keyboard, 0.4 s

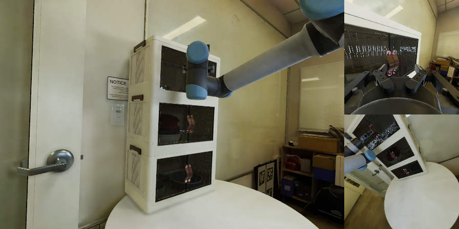R 124 -207 851, 17 0 99, 99 -1 -17, 85. Camera 471, 0 1 100, 100 -4 0

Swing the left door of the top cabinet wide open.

> a4 w4
